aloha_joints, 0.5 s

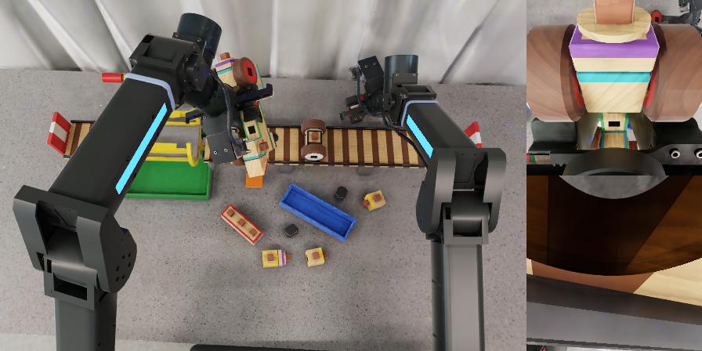R joints -1 163 126 -24 -10 -17, 618 -235 16, 48 16 -87, -31 95 0, 51. L joints -16 137 123 -62 27 161, 479 27 214, 7 -51 -86, -2 -86 51, 31. Camera 150 3 845, 33 1 -94, -1 -100 -1
[-0.287, 2.392, 2.149, -1.075, 0.473, 2.804, 0.37, -0.024, 2.851, 2.202, -0.414, -0.177, -0.292, 0.61]

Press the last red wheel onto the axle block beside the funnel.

[-0.287, 2.392, 2.149, -1.075, 0.473, 2.804, 0.00, -0.021, 2.695, 2.057, -0.421, -0.235, -0.310, 0.13]
